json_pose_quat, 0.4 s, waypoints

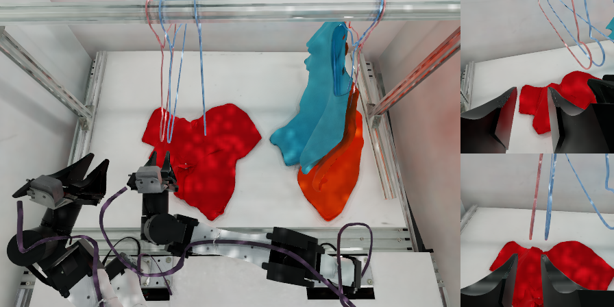R 280 197 278, 99 3 11, 3 -100 2, 28. L 248 333 325, 95 -30 13, -30 -95 -1, 37. Camera 58 37 900, 35 -2 -94, -1 -100 1
{"right": {"position": [0.280, 0.197, 0.278], "rotation": [0.006, -0.667, -0.016, -0.745], "gripper": 0.028}, "left": {"position": [0.248, 0.333, 0.325], "rotation": [0.112, 0.650, -0.102, 0.745], "gripper": 0.037}}

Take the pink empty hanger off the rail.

{"right": {"position": [0.276, 0.200, 0.288], "rotation": [0.012, -0.665, -0.012, -0.746], "gripper": 0.027}, "left": {"rotation": [0.112, 0.651, -0.101, 0.744], "gripper": 0.036}}
